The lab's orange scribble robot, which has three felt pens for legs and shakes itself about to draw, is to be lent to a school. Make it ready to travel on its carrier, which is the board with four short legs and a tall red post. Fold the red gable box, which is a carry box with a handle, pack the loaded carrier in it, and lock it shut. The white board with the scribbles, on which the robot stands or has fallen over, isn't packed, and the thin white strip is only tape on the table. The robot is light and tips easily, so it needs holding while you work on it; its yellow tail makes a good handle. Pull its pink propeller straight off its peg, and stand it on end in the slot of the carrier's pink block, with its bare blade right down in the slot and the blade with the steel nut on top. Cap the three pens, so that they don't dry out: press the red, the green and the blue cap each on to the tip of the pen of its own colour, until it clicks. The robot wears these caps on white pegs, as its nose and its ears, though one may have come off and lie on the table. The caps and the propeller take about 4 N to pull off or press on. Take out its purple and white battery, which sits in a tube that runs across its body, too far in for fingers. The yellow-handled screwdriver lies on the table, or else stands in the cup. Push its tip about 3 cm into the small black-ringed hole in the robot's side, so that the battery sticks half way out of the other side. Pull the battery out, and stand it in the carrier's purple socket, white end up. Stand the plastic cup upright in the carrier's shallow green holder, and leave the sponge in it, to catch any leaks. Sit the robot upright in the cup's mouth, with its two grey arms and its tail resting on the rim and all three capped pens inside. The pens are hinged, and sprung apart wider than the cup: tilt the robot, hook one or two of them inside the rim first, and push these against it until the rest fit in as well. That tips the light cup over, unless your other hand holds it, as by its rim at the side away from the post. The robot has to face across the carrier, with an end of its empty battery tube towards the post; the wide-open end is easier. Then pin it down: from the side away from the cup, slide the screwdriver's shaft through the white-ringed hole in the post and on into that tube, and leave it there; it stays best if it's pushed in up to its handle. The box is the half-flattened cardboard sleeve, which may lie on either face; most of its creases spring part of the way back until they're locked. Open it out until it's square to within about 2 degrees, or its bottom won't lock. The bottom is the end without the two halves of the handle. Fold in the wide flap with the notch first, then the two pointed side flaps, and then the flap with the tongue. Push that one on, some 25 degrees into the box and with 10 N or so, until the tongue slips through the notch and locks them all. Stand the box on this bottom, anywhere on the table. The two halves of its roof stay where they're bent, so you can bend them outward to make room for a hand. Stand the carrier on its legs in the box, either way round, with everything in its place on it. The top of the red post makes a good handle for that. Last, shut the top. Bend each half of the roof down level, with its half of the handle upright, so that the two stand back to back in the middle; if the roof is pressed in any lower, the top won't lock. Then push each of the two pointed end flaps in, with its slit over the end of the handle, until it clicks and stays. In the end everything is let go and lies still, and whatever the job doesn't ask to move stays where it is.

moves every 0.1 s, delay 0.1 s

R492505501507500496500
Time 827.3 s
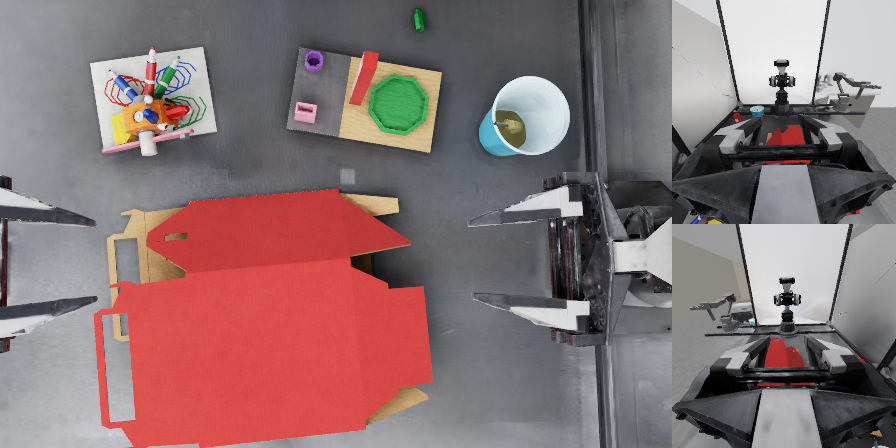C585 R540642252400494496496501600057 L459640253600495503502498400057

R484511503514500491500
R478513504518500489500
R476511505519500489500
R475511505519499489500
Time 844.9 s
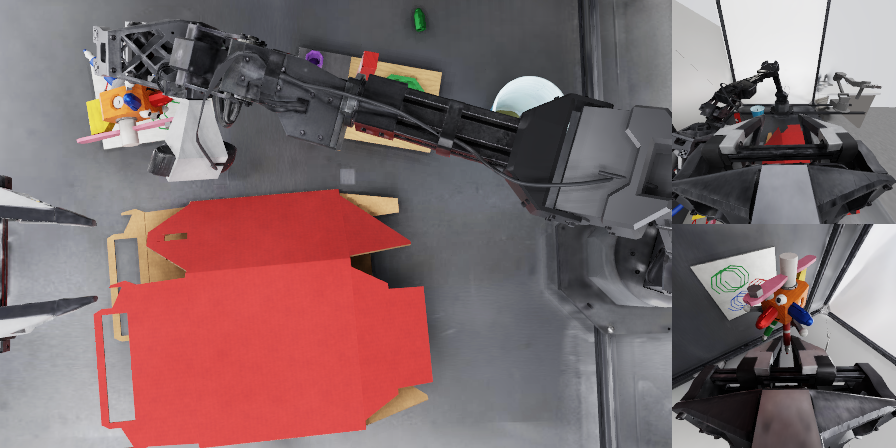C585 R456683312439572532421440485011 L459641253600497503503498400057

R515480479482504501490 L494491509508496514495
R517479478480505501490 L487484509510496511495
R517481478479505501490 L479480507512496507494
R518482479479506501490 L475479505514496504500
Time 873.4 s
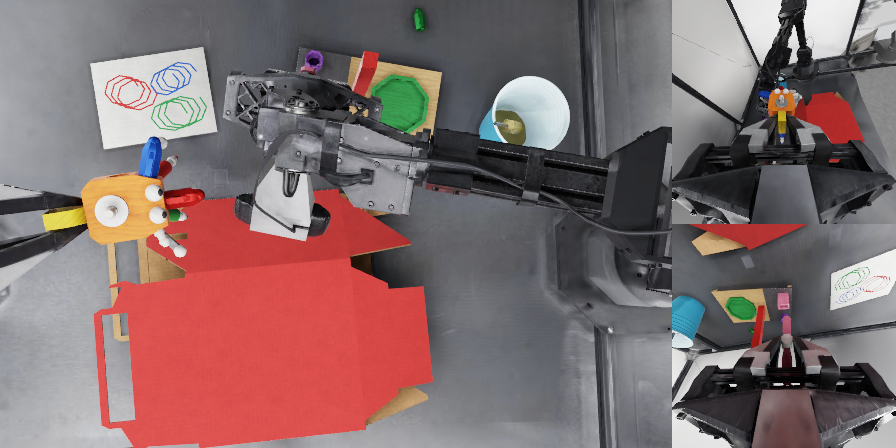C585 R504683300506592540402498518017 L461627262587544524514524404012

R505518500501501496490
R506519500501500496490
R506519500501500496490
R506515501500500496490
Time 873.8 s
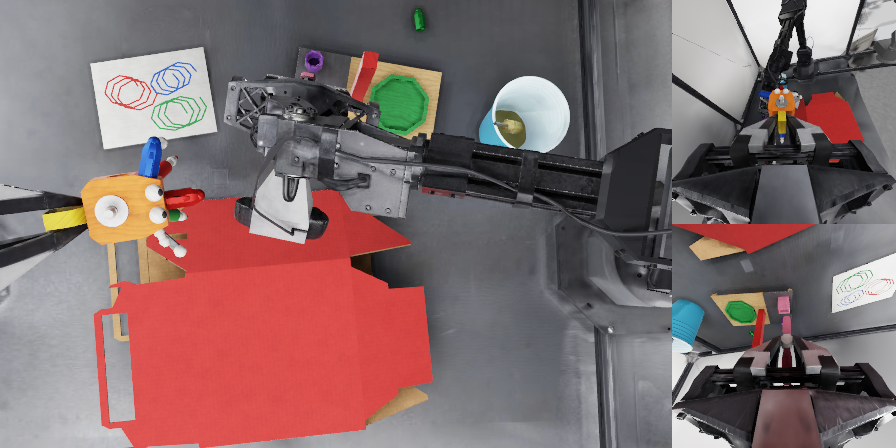C585 R504686299506591540402498519017 L461627262587544524514524404012

R506513501500500495490
R506512502501501496490
R505510502501501496490
R505509502501500496490
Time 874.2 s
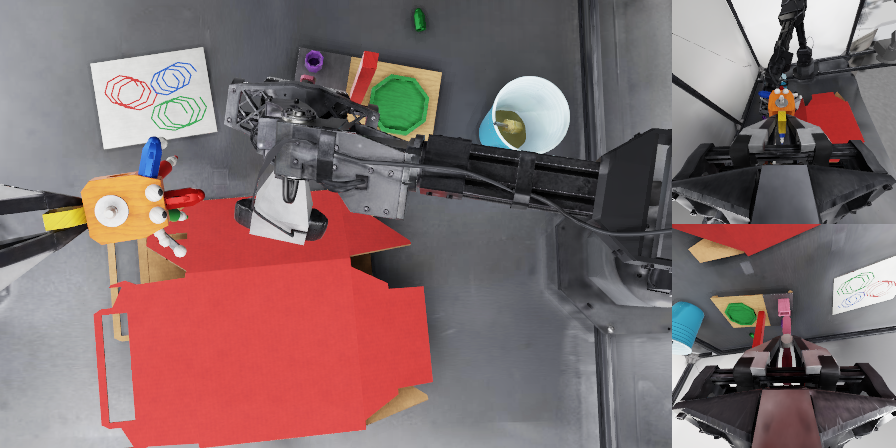C585 R504687299506592540402499519017 L461627262587544524514524404012

R505509502501500496490
R505509502501500496490
R505509502501500496490
R505509502501500496490
R505508502501500497490
R505508502501500497490
R505508502501500496490
R505508502501500496490
R505508502501500496490
R504508502501500497490
R504508502501500497490
R505508502501500497490
R505508502501500496490
R505508502501500496490
R505508502501500496490
R504508502501500497490
R504508502501500497490
R504507501
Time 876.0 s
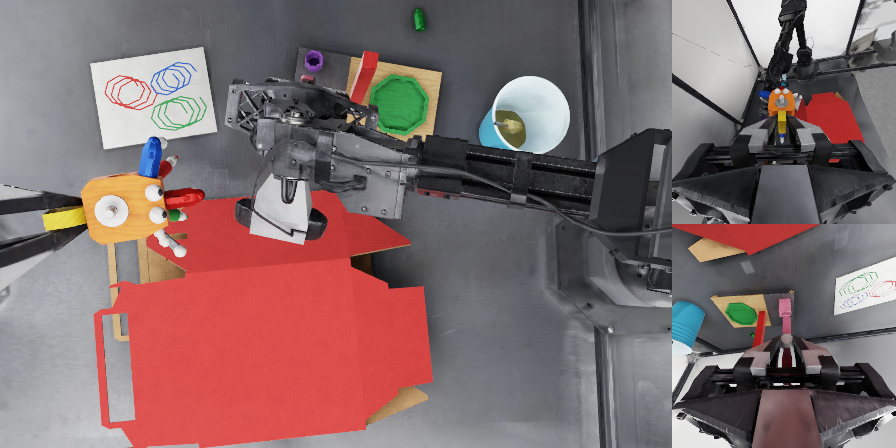C585 R505688299508591540402500519017 L461627262587544524514524404012

R504506501
R504506500
R506509501500500496490
R507511502500500496490
R507511503501500496490
R506509503501500496490
R506508503501500497490
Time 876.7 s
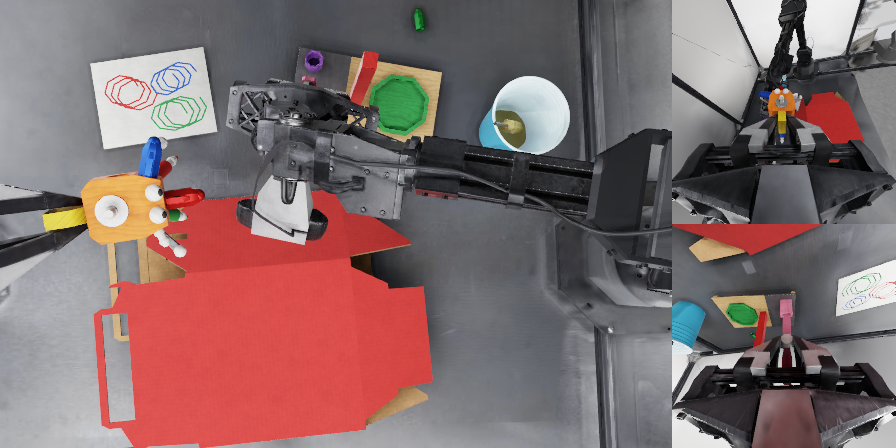C585 R505689299509591540402501519017 L461627262587544524514524404012

R505507502
R505507502
R505506502
R505506502
R505506502
R505506502
R505506502
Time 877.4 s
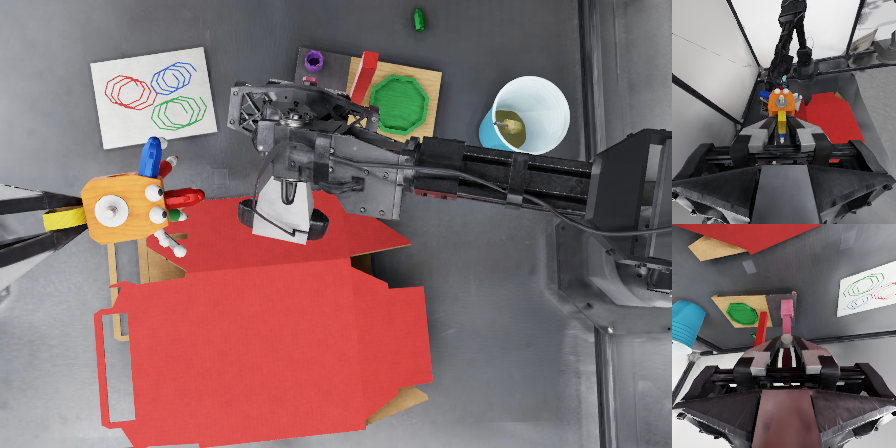C585 R506690300509591541402502519017 L461627262587544524514524404012

R503504502
R503503502
R503503502
R503503502
R503503502
R503503502
R502504501
R502503501
R502503501
R502503502
R502503501
R502503501
R502503501
R502503501
R501503501
R501502501
R501500502
R501497501
R501497501499501500490
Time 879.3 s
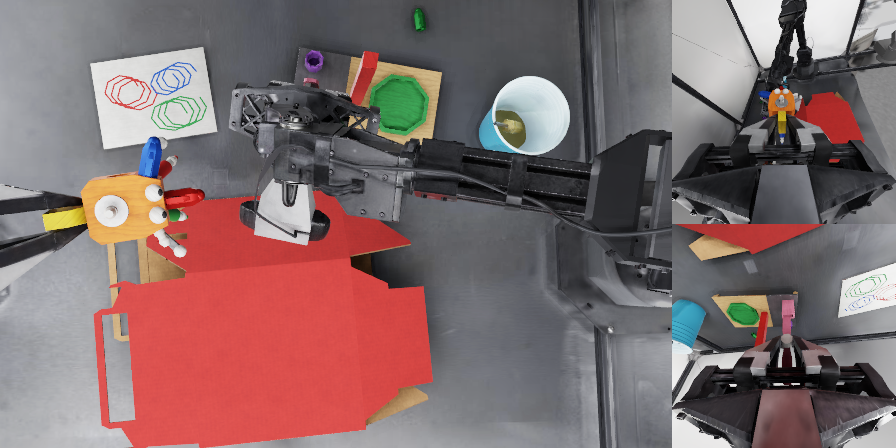C585 R506690299510591541402503518017 L461627262587544524514524404012

R499497503
R499497503
R499497503
R499497502
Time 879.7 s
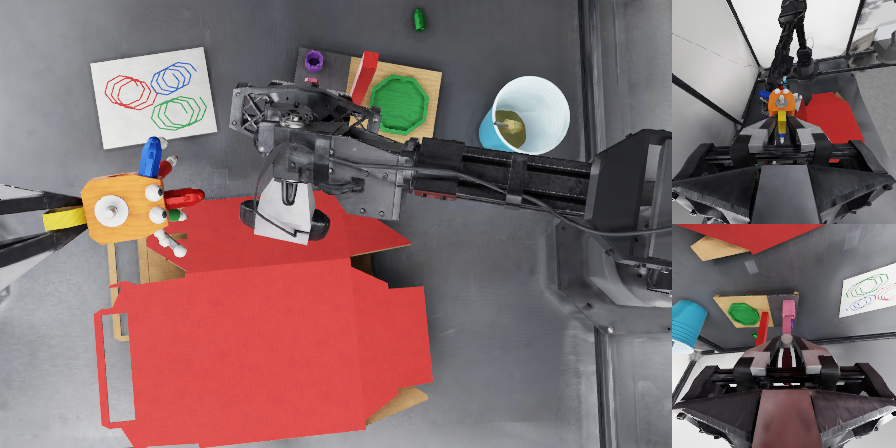C585 R506690299511591541402503519017 L461627262587544524514524404012

R499497503
R499497503
R499497503
R499497502
R499497503
R498497502
R499498502
R499497502
R499497502
R499497502
R499497502
R499497502
R499497502
R498497502
R499498502
R498499501
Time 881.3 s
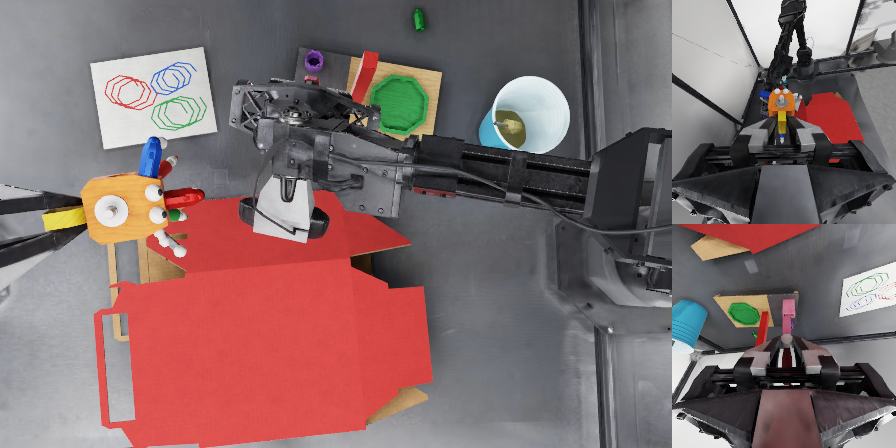C585 R506690300511591540402503520017 L461627262587544524514524404012

R498499499
R498499499
R498499498
R498499498
R498499498
R498499498
R497498498
R497498497500499501490
R497498497
R498499497
R498499497
R498499497
R498499497
R498499497
R498499497
R498499497
R498499497
R499499498
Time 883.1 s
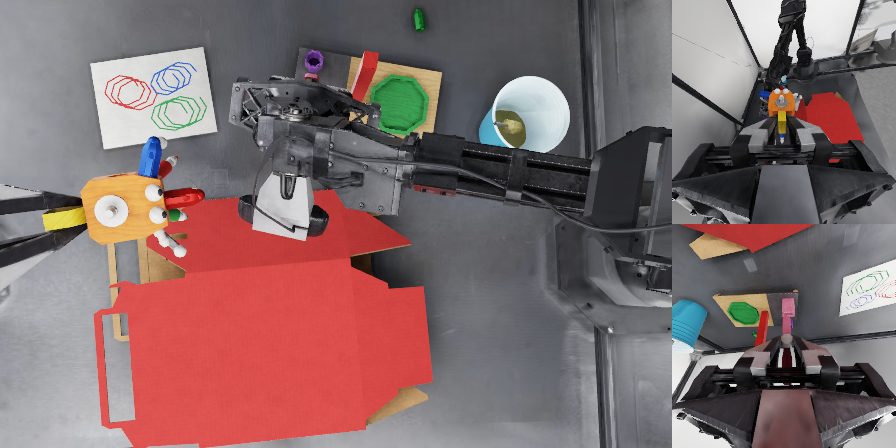C585 R506690300511591540402503520017 L461627262587544524514524404012

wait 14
R500501500
R500503500
R500505500500500501490
R500507500
R500508500
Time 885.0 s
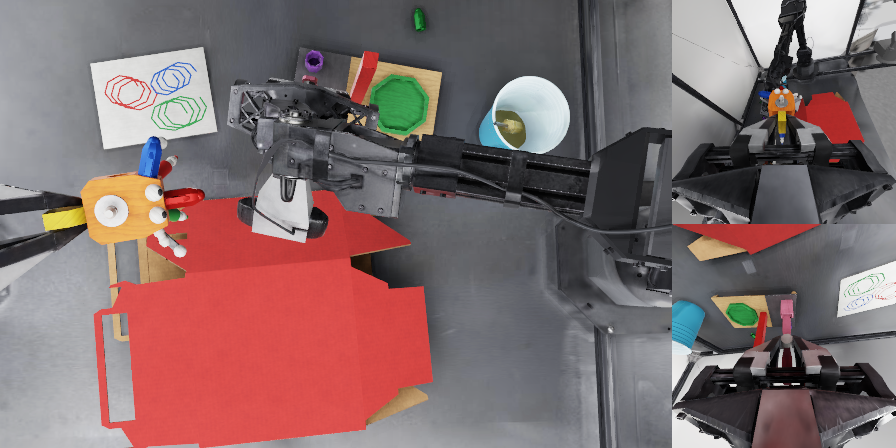C585 R505690300509591540402502519017 L461627262587544524514524404012

R501509501
R502511501
R502513502
R502512502
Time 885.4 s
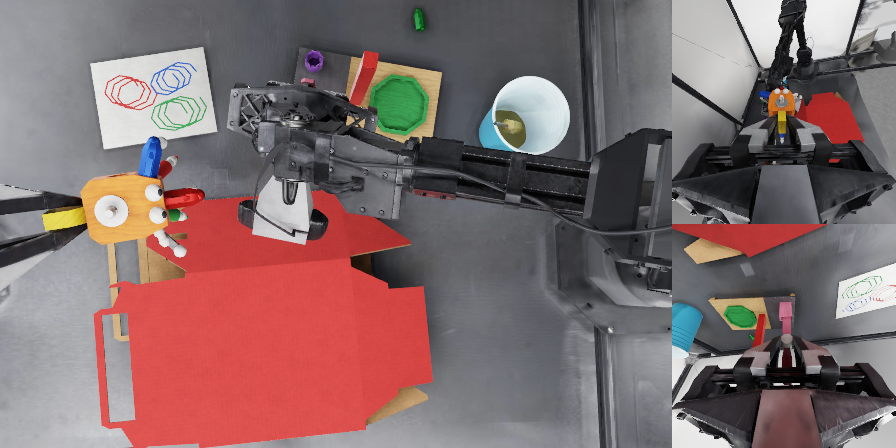C585 R505691299508591540402500518017 L461627262587544524514524404012

R502513502
R502516502
R503516502
R502517502
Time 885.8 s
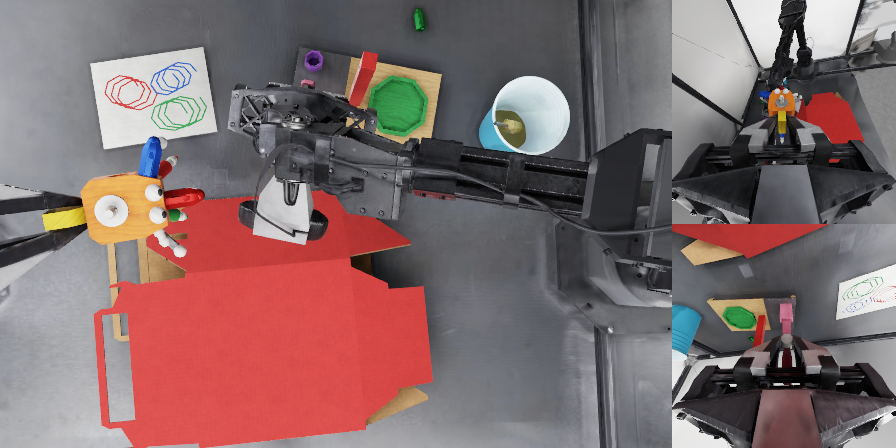C585 R505693299507591540402500518017 L461627262587544524514524404012

R503517502
R503515502
R503512502
R503510502
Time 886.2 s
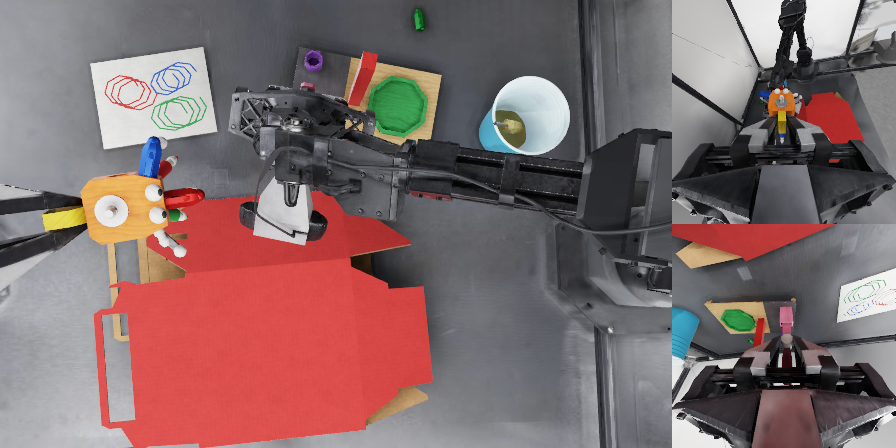C585 R505695299507591540402500518017 L461627262587544524514524404012

R503509502
R503509502
R503509502
R503509502
R502507501
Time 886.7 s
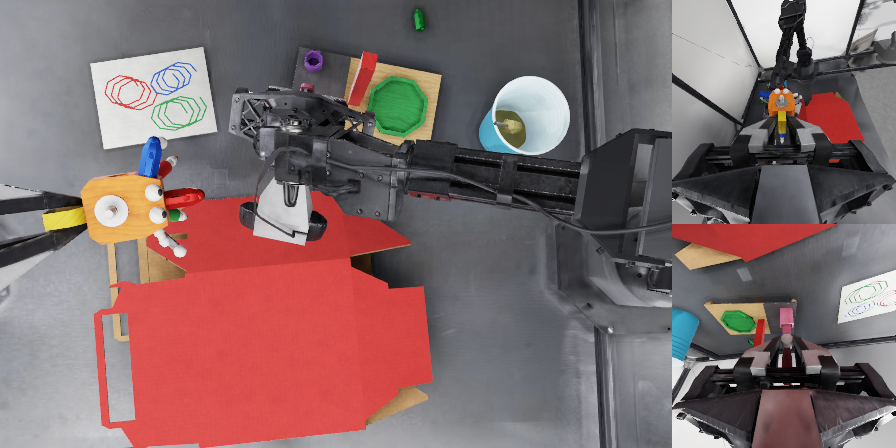C585 R505696299508591540402500518017 L461627262587544524514524404012

R503505501
R503505501
R502505501
R502505501
R502505501
R502505501
R502505501
R502505501
R502504501
R502503501
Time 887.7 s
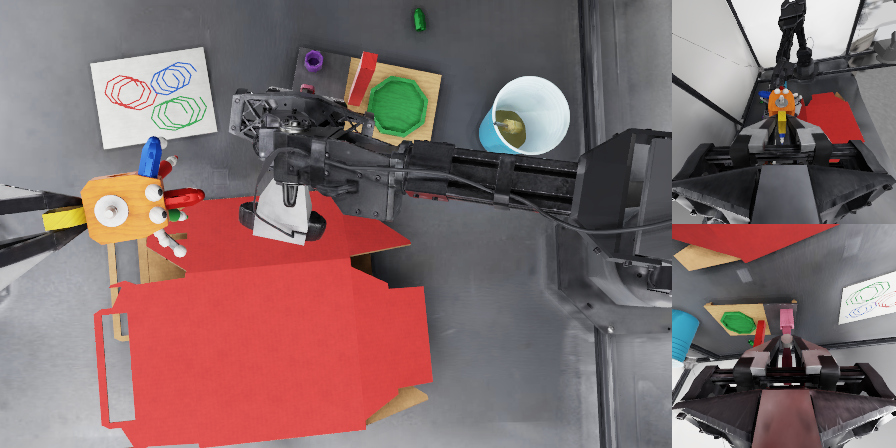C585 R505697299508591540402501519017 L461627262587544524514524404012

R501502501
R501501501
R501501501
R501501501
R501501501
R501501501
R501501501
R501501501501500500515
R501501501500500500515
R501501500500500500512
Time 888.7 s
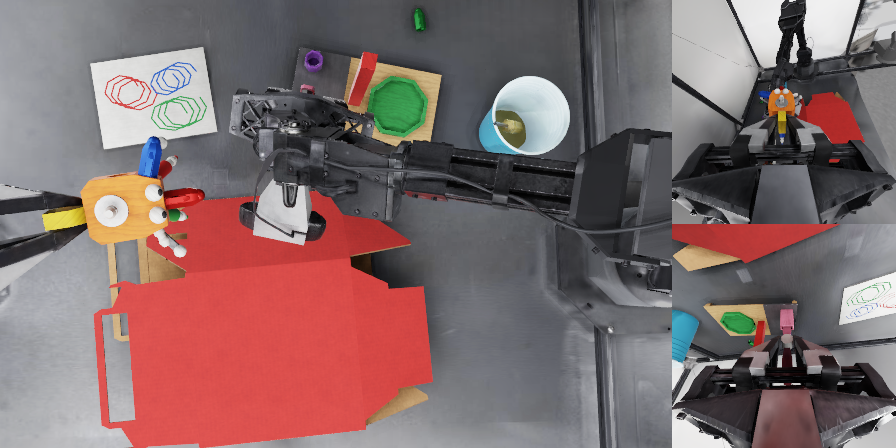C585 R505698300509591540402501519024 L461627262587544524514524404012

hold
R499499498
R499499498
R499499498
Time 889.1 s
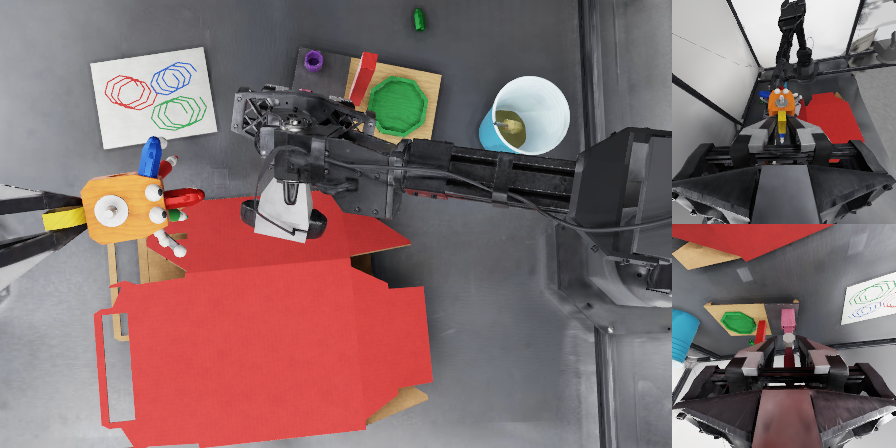C585 R506698300509591540402501519031 L461627262587544524514524404012

R498485492
R496471486
R494468486
R492459485500494503500 L502500500
R494452486499490503500 L503501500
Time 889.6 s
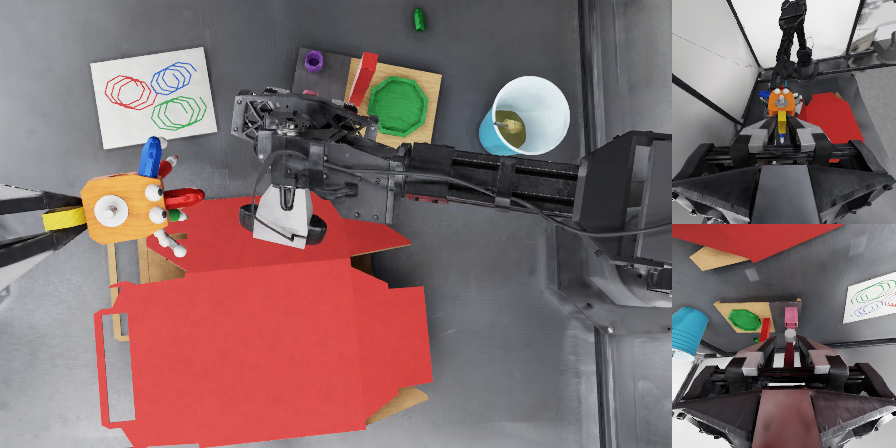C585 R507694298512591540402505520031 L461627262587544524514524404012

R496452488498490504500 L503502500
R500451494497489504500 L504501500500499501490
R505450498496487504500 L505502501
R508448502495487504500 L506502501501499502490
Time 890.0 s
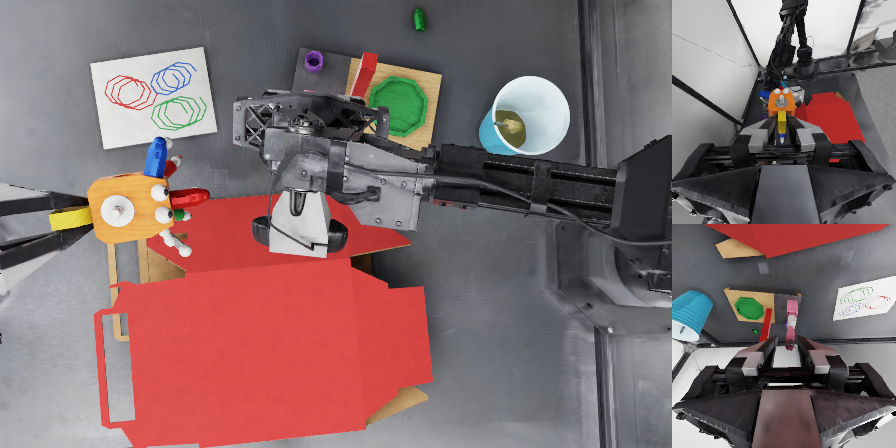C585 R507683295509592538401506509031 L462628262586544524514524404012

R505460504497492504500 L504501500
R509466512496494504500 L504501499
R513470518494493504500 L505501499
R518467525493492504500 L507502499500500501490
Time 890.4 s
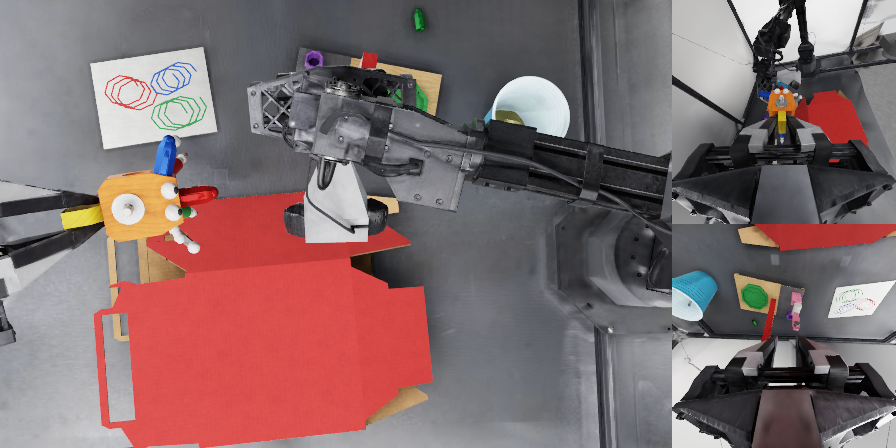C585 R511672298504594533400506495031 L464629262585546525514526404012

R512473519496495504500 L506501499
R512482520496498505500 L505500499
R513489522495497504500 L505500499500500501490
R518491531494498504500 L506501499
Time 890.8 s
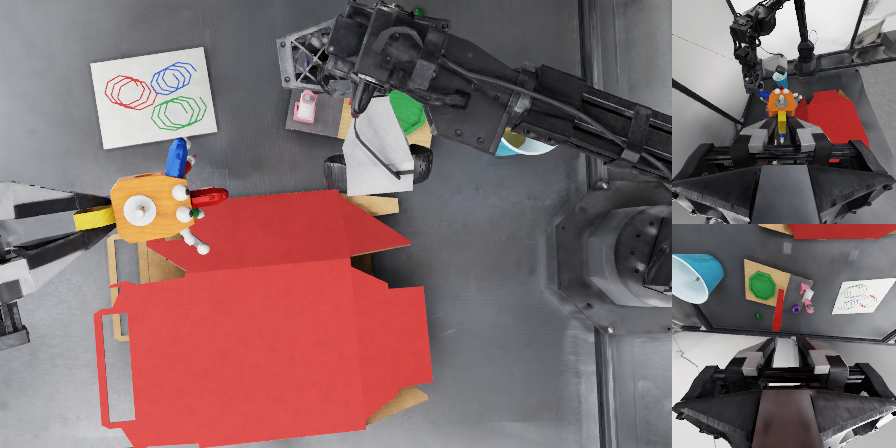C585 R517667306501597526401504488031 L466630262585547525514526404012

R514493524495499503500 L505500499
R513498522496500504500 L504500500
R513503522495499503500 L505500500501500500490
R517507527495500503500 L506501500
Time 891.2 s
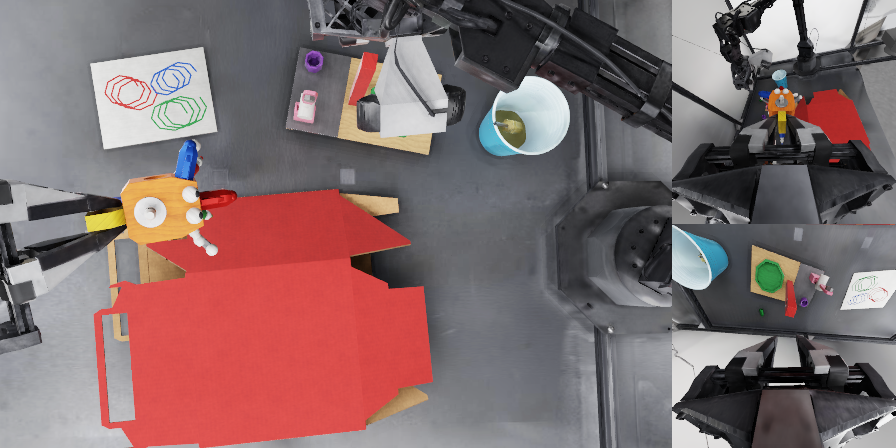C585 R523667316500598519401502488031 L468631262584548525514527405012

R514506522496501502500 L504500499500499501490
R513513519496501501500 L504499499
R512520518495501500500 L504500499
R516526522494501499500 L505501499
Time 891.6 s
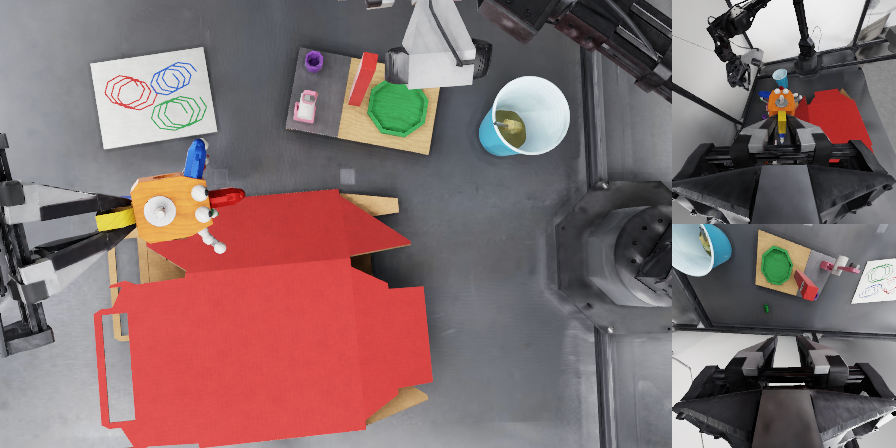C585 R529671325499599514401501489031 L469631262583549526514527405012

R513519518495501500500 L503500499
R512522514495501499500 L504499500500500500490
R511527512495500499500 L504499500
R514533513494500498500 L504500500501500501490
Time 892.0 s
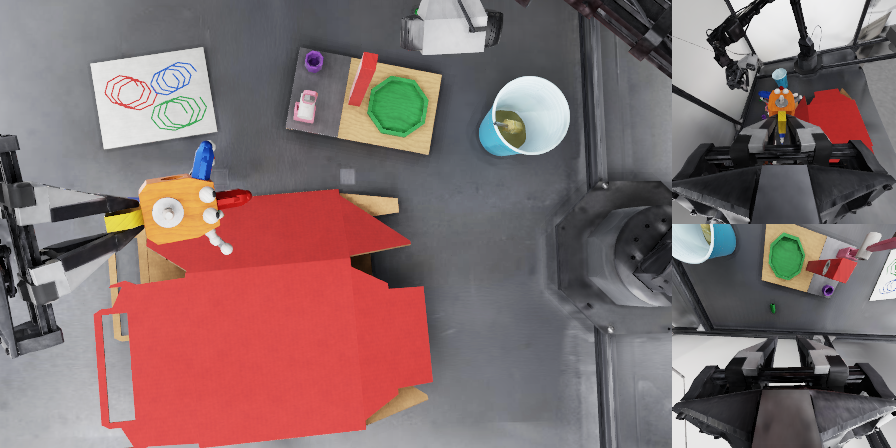C585 R535679332501600508400502491031 L471632262583549526514527405012

R511524511496500498500 L503500500
R511526507496499497500 L503499500
R510530504495498497500 L503500500
R511535504494498496500 L504500500
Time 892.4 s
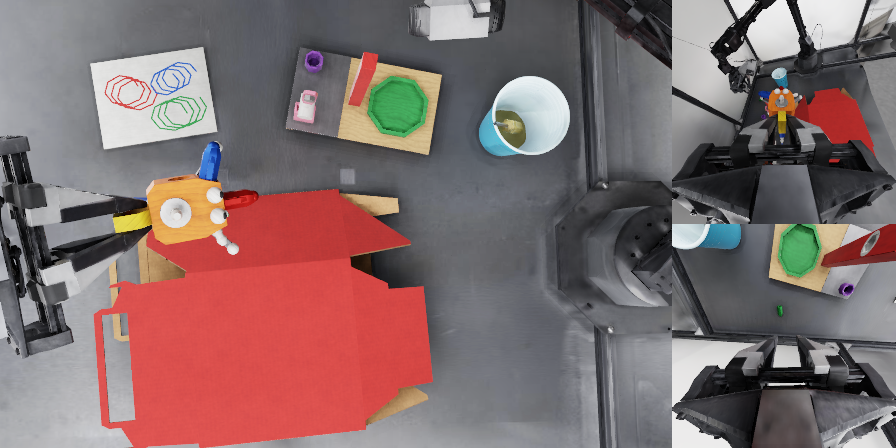C585 R539689336505600503401505491031 L472633262582550527514528405012

R509527503496499497500 L503499499
R507523499496498497500 L502498500500499500490
R505521498497497497500 L502499500
R504520496497497497500 L502499499
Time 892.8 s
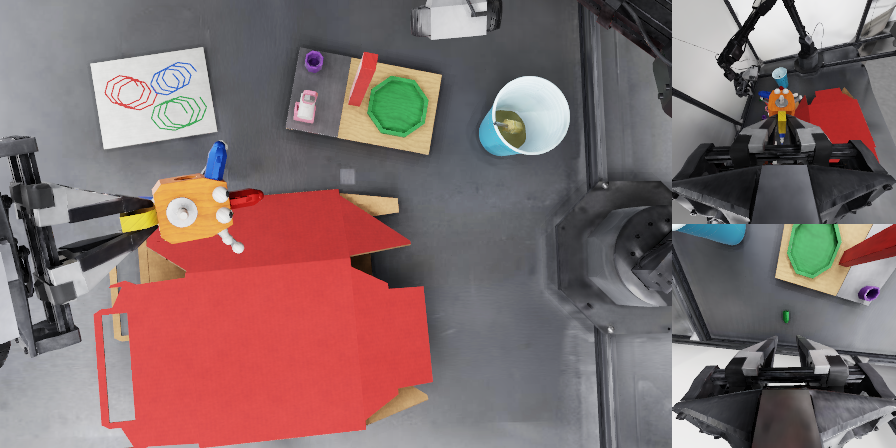C585 R543699337509600497401509489031 L473633262582551527514529405012

R502517497498497498500 L501498499
R502513497498497498500 L501498499
R502511497498498498500 L501498499
R502508498 L501498499
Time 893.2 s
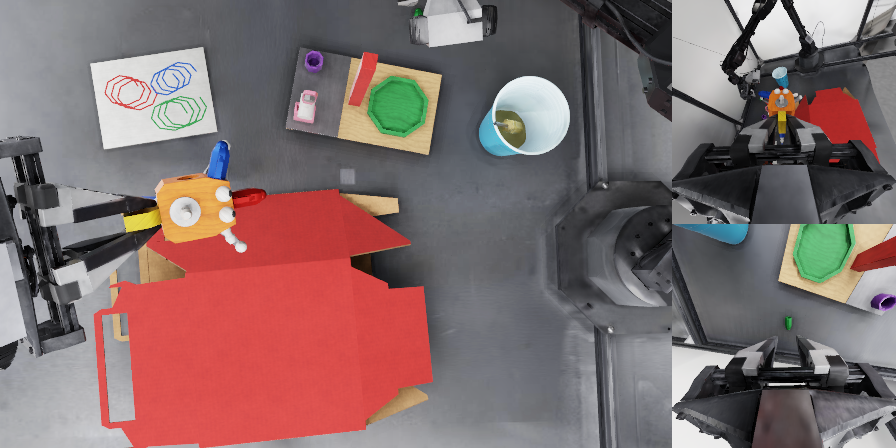C585 R544705336513599495402512486031 L473633262582551528514529405012

R502508498499498499500 L501497499
R501508498 L500498499
R502508498499498499500 L501497498
R501506498 L500498499500500500490
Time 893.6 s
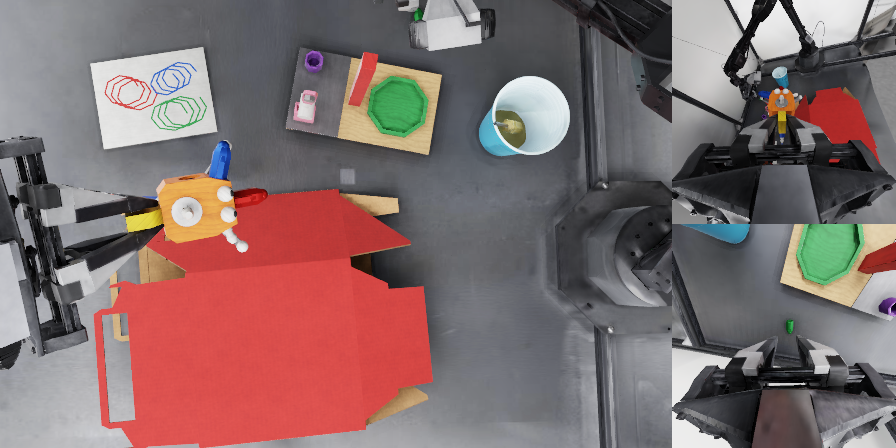C585 R545708336514599494402513485031 L474634262581551528514529405012

R500502499 L500498499
L500497499
L500497498
L500497498
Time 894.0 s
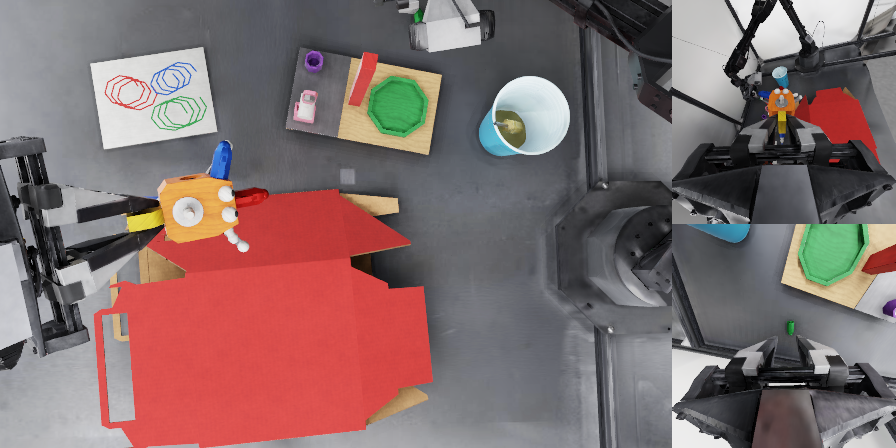C585 R545709336515599494402514485031 L474633262581551528514529405012

L500498499
L499498499
L499498499
L499498499
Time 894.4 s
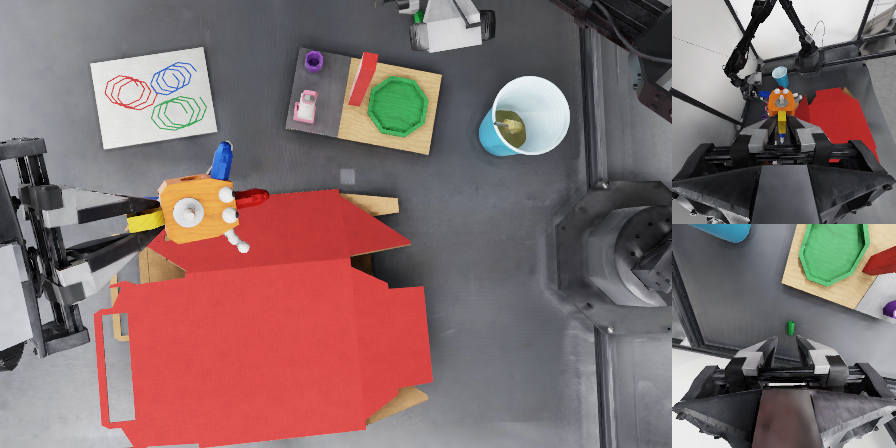C585 R545709336515599494402514484031 L474633262581551528514529405012

L499498499
L499498499
L499498499
L499498500
L500498500
L499498501
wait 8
R498508500497502504500
R498515499495504508500
R500519499494505509500
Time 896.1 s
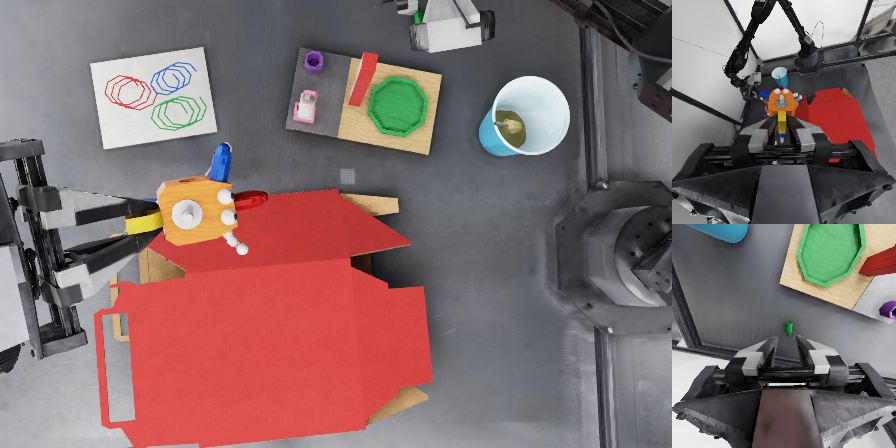C585 R544709335512599492402511484031 L474633262581551527514529405012

R502516500496504506500
R501514499497502503500
R500514498497501502500
R500515497497501502500
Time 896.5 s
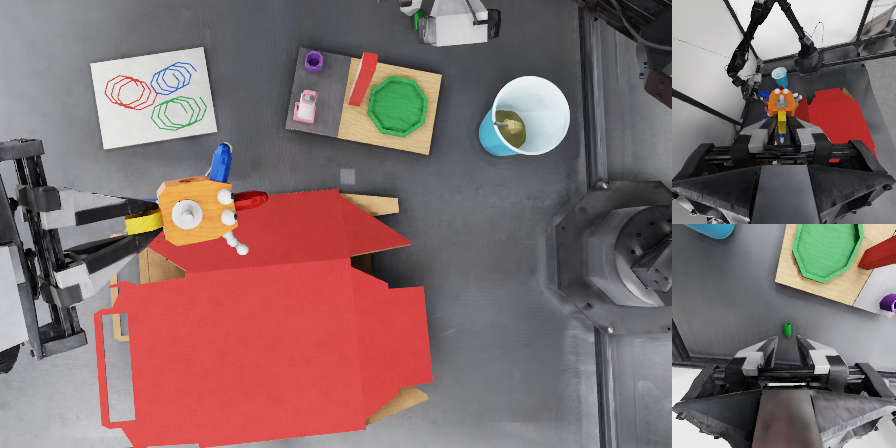C585 R545713336504599489401502488031 L474633262582551527514529405012

R501513498497502502500
R502513499
R502513499
R502513499
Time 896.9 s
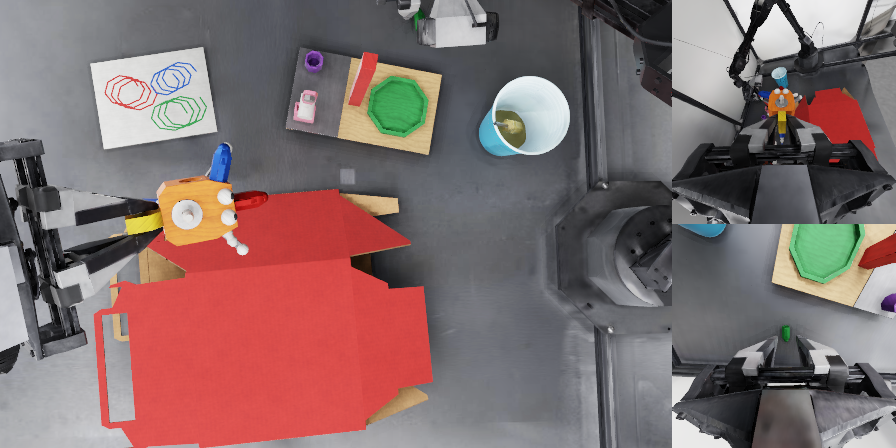C585 R544716336501599487401500489031 L474633262582551527514529405012

R502511498
R502508498
R502506499
R502506499
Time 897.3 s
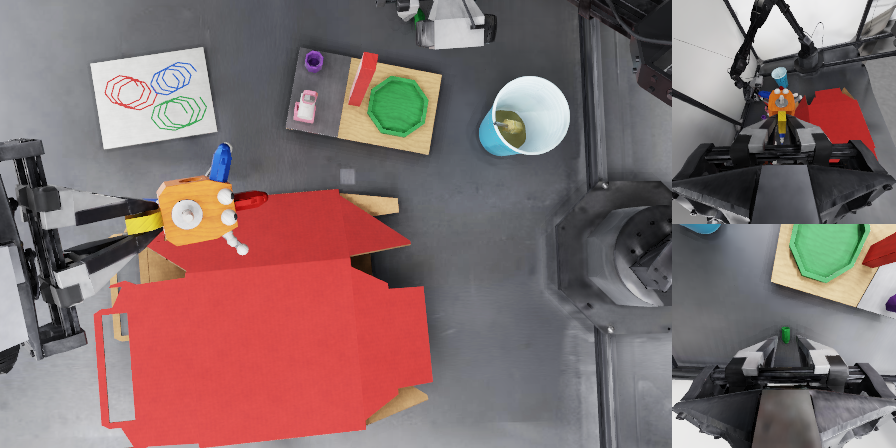C585 R544717336501599487401499489031 L474633262582551527514529405012

R502506499
R502506499
R502506499
R501506499
R501504498
R501504499
R501503499
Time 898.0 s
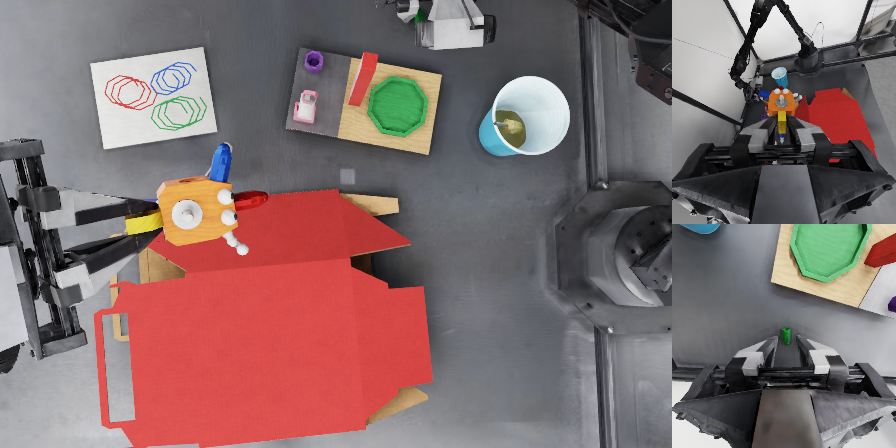C585 R544718336501599486401500489031 L474633262582551527514529405012

R501503499
R501503499
R501503499
R501503499
R501503499
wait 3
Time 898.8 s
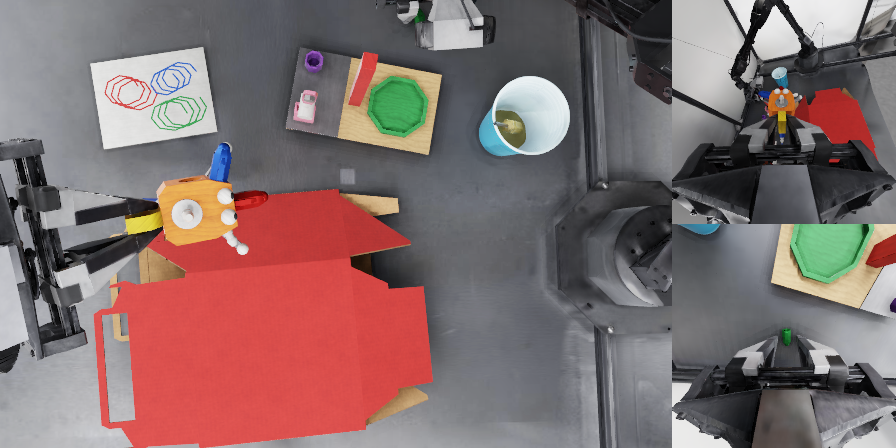C585 R544719336501599486401500489031 L474633262582551527514529405012

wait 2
R500501499500500500468
R500500500500500500468
R500499500500500500483
R500499500500500500487
